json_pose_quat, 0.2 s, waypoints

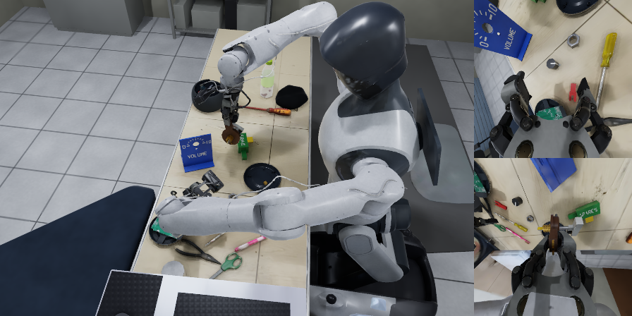R 454 -82 236, 7 12 -99, -19 -97 -14, 15. L 496 184 113, -13 -72 -68, -76 51 -40, 95. Camera 291 835 1122, 9 -64 -76, -99 -15 1
{"right": {"position": [0.454, -0.082, 0.236], "rotation": [0.066, -0.993, 0.096, -0.031], "gripper": 0.015}, "left": {"position": [0.496, 0.184, 0.113], "rotation": [0.224, 0.363, -0.841, 0.332], "gripper": 0.095}}

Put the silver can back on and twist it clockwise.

{"right": {"rotation": [0.066, -0.993, 0.096, -0.032], "gripper": 0.000}, "left": {"position": [0.504, 0.213, 0.107], "rotation": [0.194, 0.354, -0.863, 0.304], "gripper": 0.096}}
